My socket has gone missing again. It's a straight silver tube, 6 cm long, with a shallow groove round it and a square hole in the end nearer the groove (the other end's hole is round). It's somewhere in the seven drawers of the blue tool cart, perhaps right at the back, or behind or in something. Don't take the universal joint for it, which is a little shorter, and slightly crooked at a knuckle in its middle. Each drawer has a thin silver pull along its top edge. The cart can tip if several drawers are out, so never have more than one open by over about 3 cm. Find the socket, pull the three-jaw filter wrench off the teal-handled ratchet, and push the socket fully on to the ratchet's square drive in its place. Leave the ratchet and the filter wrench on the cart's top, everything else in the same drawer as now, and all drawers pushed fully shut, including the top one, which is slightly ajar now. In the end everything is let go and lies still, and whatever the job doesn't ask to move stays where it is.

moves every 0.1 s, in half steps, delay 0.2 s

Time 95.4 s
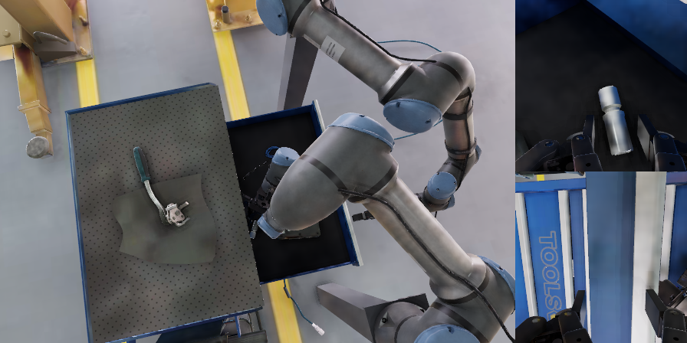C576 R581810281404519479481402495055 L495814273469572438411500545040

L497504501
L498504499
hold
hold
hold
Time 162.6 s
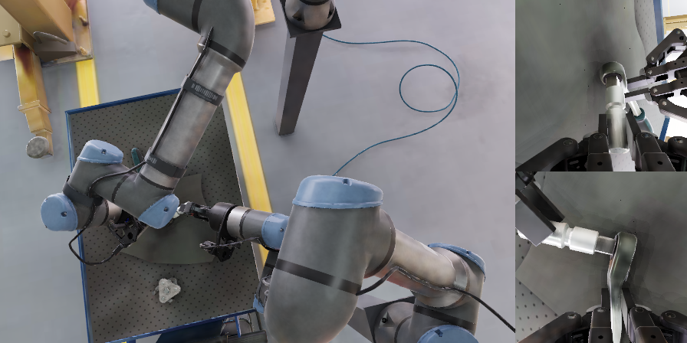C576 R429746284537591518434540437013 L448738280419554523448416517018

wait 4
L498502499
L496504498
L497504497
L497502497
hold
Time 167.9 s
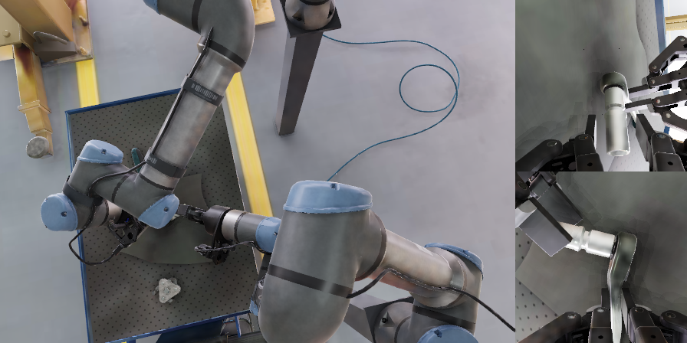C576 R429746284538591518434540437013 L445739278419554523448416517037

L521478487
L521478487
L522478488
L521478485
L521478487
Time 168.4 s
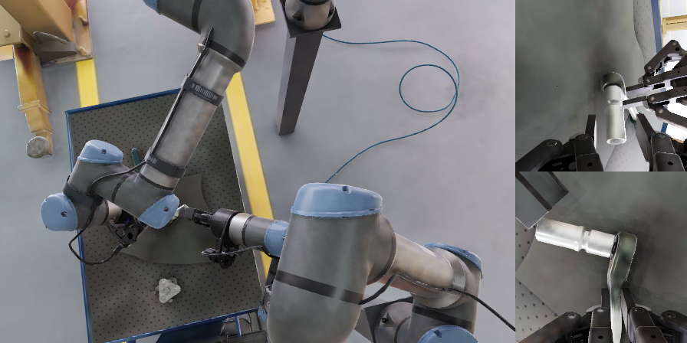C576 R429746284537591518434540437013 L450735275419554523448416517037

L519476486
L520474489
L519474486
L518474488
L519476486
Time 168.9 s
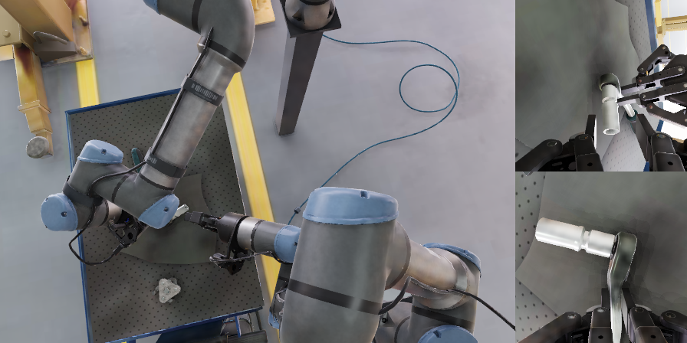C576 R429746284537591518434540437013 L455730273419554523448416517037

L518476488
L519476486
L518474488
L519474486
L518476488
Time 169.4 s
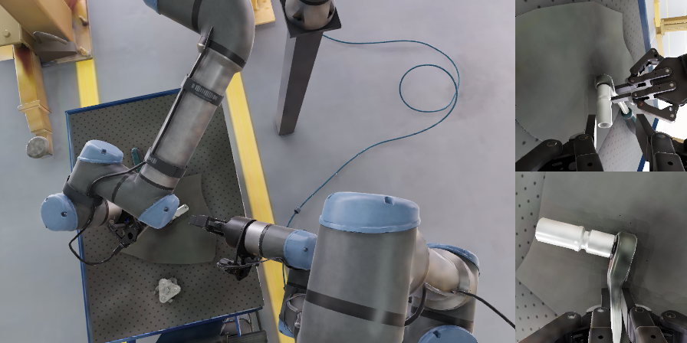C576 R429746284537591518434540437013 L460725270419554523448416517037

L519476486
L520476489
L521476487
L512484492
L504494495
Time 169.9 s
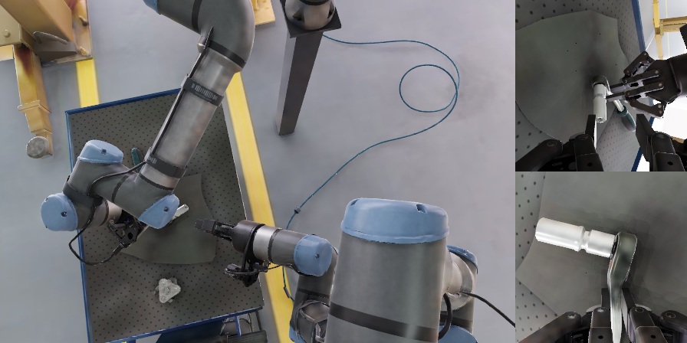C576 R429746284537591518434540437013 L464720267419554523449416517037

hold
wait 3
R500500500494500510490
R502500501487500521490
R502498501483500530490
R502498501483500530490
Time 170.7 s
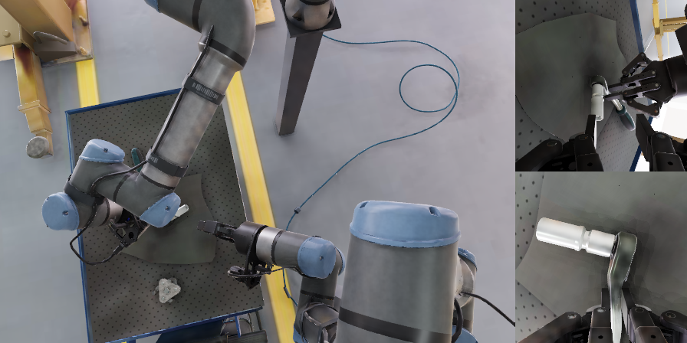C576 R429746284532593514432534435013 L465719267419554523449416517037

R502498501483500530490
R502498501483500532490
R502498501483500532490
R504498502483500530490
R502498501488500519490
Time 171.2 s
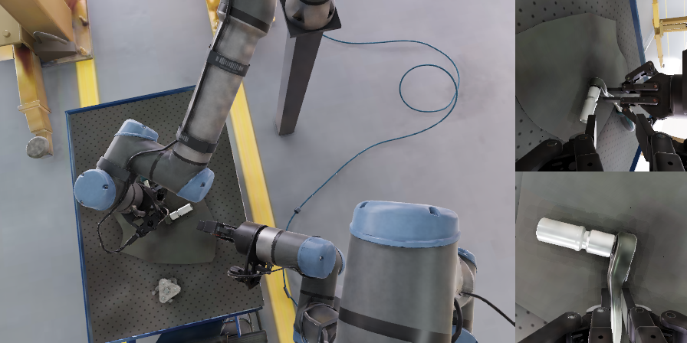C576 R429746284509600502427508432013 L465719267419554523449416517037

R502498501494500508490
hold
hold
hold
R500498500500500500529
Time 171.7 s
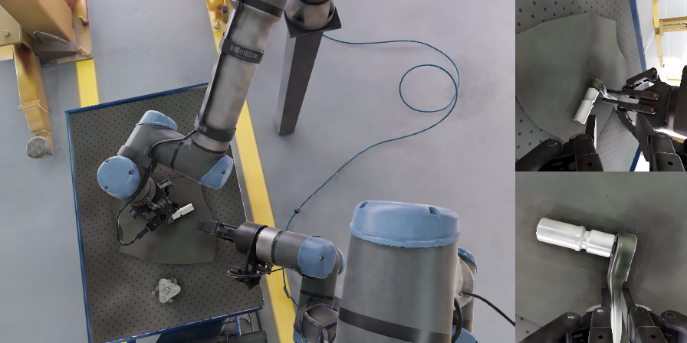C576 R430746284501600497427498432013 L465719267419554523449416517037

R500498500500500500529
R500498500500500500529
R500500500500500500519
R500500500500500500506
hold
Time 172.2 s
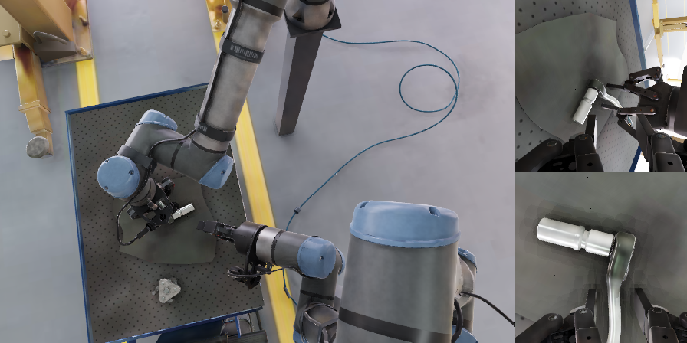C576 R430746284500600497427498432041 L465719267419554523449416517037

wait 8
R499488502
R499476502
R498466504
R498466504
R496466505
R496466505
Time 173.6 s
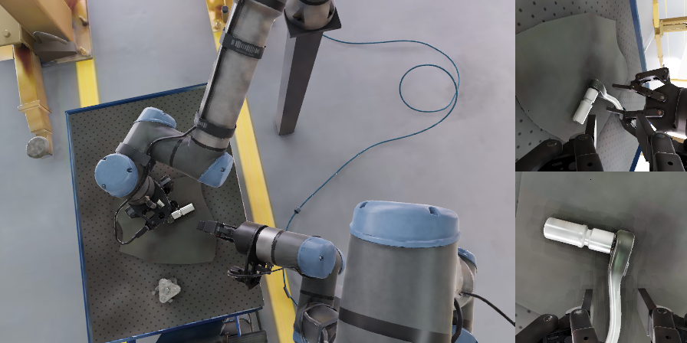C576 R430741285501600497427498432041 L465719267419554523449416517037

R496466505
R497464503
R497464503
R496464505
R496464505
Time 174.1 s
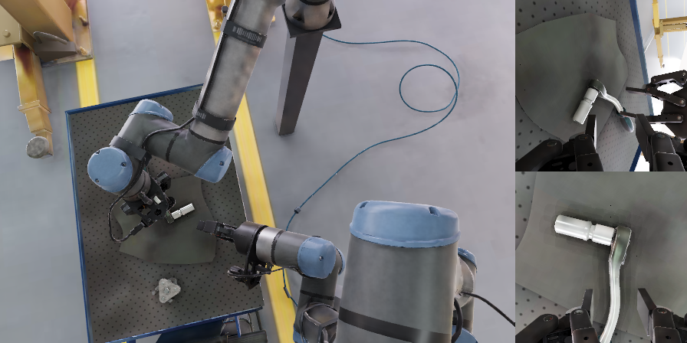C576 R430734286501600497427498432041 L465719267419554523449416517037

R496466505
R497478501
R497490501
R498496499
hold
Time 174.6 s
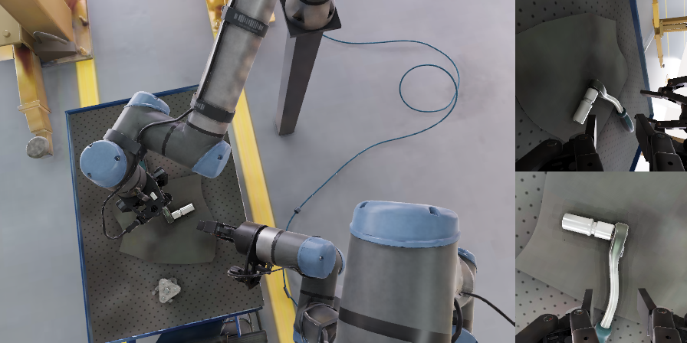C576 R430729287501600497427498432041 L465719267419554523449416517037

hold
hold
hold
hold
hold
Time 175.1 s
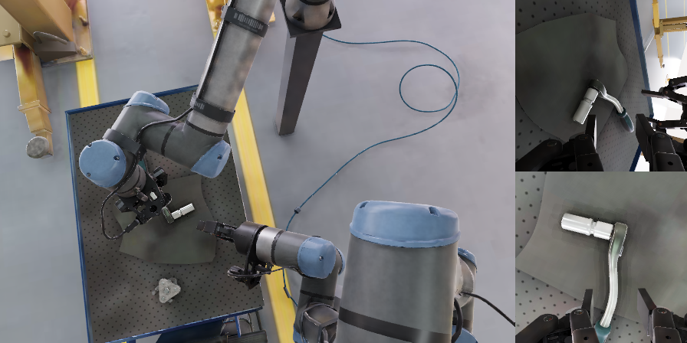C576 R429728287500600497427498432041 L465719267419554523449416517037

hold
hold
hold
hold
hold
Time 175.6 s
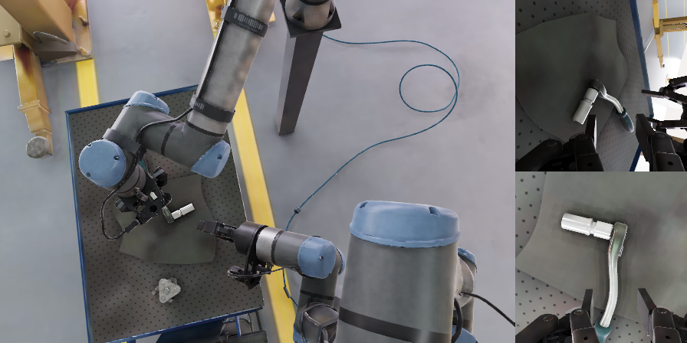C576 R429728287500600497427498432041 L465719267419554523449416517037

hold
hold
hold
hold
hold
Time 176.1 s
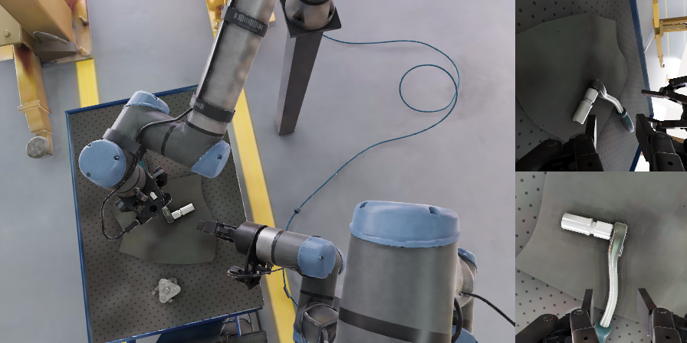C576 R429728287501600497427498432041 L465719267419554523449416517037

done
